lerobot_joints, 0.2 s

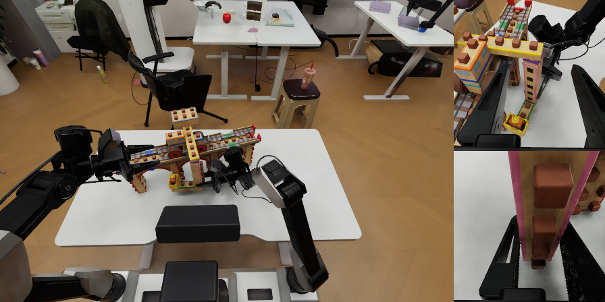R joints 31 129 -64 -31 56 -29, 336 32 86, -3 96 -27, 100 3 -1, 32. L joints -10 82 -72 14 -51 21, 281 139 336, 41 -88 -22, -91 -42 -2, 56. Camera -86 -54 804, 62 -4 -78, -4 -100 1
{"right_j1.pos": 30.9, "right_j2.pos": 129.5, "right_j3.pos": -64.2, "right_j4.pos": -31.1, "right_j5.pos": 56.2, "right_j6.pos": -28.7, "right_grip.pos": 34, "left_j1.pos": -10.1, "left_j2.pos": 82.2, "left_j3.pos": -71.9, "left_j4.pos": 14.1, "left_j5.pos": -51.0, "left_j6.pos": 20.6, "left_grip.pos": 59}

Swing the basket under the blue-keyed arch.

{"right_j1.pos": 35.4, "right_j2.pos": 131.1, "right_j3.pos": -66.5, "right_j4.pos": -34.0, "right_j5.pos": 52.4, "right_j6.pos": -24.7, "right_grip.pos": 30, "left_j1.pos": -10.1, "left_j2.pos": 82.2, "left_j3.pos": -71.9, "left_j4.pos": 14.1, "left_j5.pos": -51.0, "left_j6.pos": 20.6, "left_grip.pos": 60}
